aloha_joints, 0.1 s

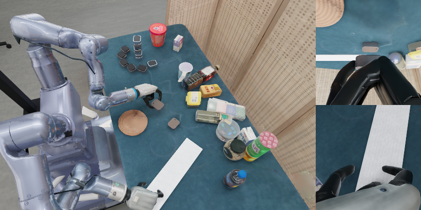R joints 1 -84 13 -115 -42 85 -21, 265 -377 49, 40 42 -81, 70 -71 -2, 52, tips 8 91 124, -2 133 145, -13 80 91, -31 83 85, -46 81 73. L joints -123 -109 -10 -75 -63 87 -5, 405 -16 103, 37 -58 -73, 84 54 0, 46, tips 13 93 120, 31 132 139, 33 73 86, 42 80 64, 57 79 56. Camera 252 -503 907, 17 50 -85, 95 -32 0
[-2.154, -1.907, -0.175, -1.301, -1.093, 1.510, -0.086, 0.44, 0.013, 0.093, 0.120, 0.031, 0.132, 0.139, 0.033, 0.073, 0.086, 0.042, 0.080, 0.064, 0.057, 0.079, 0.056, 0.014, -1.474, 0.233, -2.001, -0.725, 1.477, -0.358, 0.49, 0.008, 0.091, 0.124, -0.002, 0.133, 0.145, -0.013, 0.080, 0.091, -0.031, 0.083, 0.085, -0.046, 0.081, 0.073]

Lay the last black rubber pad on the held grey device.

[-2.154, -1.907, -0.175, -1.301, -1.093, 1.510, -0.086, 0.25, 0.013, 0.092, 0.121, 0.031, 0.131, 0.139, 0.033, 0.073, 0.086, 0.042, 0.080, 0.064, 0.058, 0.079, 0.056, -0.030, -1.510, 0.246, -1.975, -0.714, 1.523, -0.336, 0.57, 0.008, 0.091, 0.124, -0.002, 0.133, 0.145, -0.013, 0.080, 0.091, -0.031, 0.083, 0.085, -0.046, 0.081, 0.073]
